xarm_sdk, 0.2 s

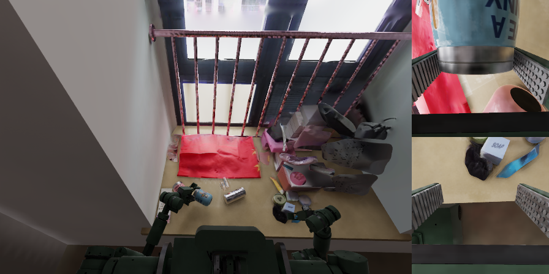R 311 -445 228, 28 -2 -96, -4 -100 0, 85. L 510 120 88, 44 -44 -78, -70 38 -61, 79. Camera -74 51 1304, 67 1 -74, 2 -100 0
right.set_servo_cartesian([310.9, -444.9, 228.1, 179.7, -16.1, -2.4])
right.set_gripper_position(850)
left.set_servo_cartesian([510.4, 120.3, 88.3, -142.0, -8.1, -124.7])
left.set_gripper_position(784)

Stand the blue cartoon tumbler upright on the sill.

left.set_servo_cartesian([492.6, 91.7, 121.7, -134.4, 0.1, -133.8])
left.set_gripper_position(380)
